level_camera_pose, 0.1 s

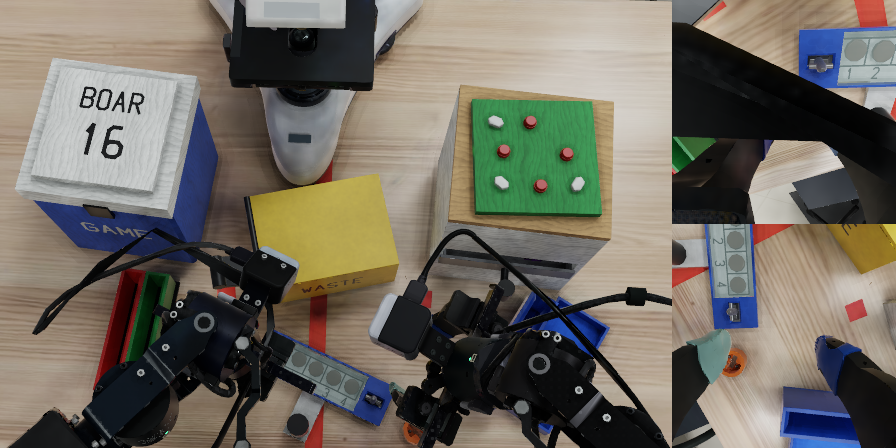R 76 814 140, -41 89 22, 46 -1 89, 57. L -90 848 153, 5 99 9, 89 0 -46, 28. Camera 903, 0 94 33, 100 0 0
R519703285459589522546499589057 L477712288505599509589500454028

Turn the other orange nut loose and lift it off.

R510707284458588522547501588057 L472714285506599509583500445000
